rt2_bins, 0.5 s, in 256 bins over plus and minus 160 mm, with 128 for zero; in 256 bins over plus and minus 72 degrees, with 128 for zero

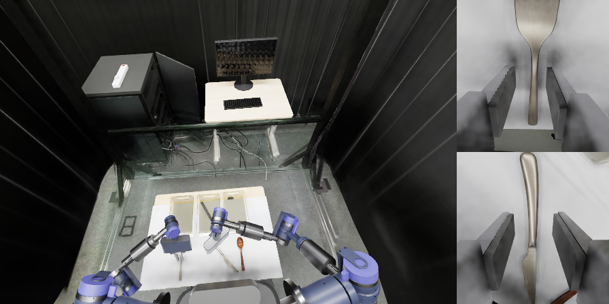R 310 51 80, 5 5 -100, 63 -78 -1, 28. L 272 273 20, -37 -1 -93, 1 -100 0, 24. Camera -58 -16 1354, 64 -3 -77, -8 -100 -3

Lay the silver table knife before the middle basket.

0 114 119 100 125 133 128 178 146 135 178 128 127 128 146
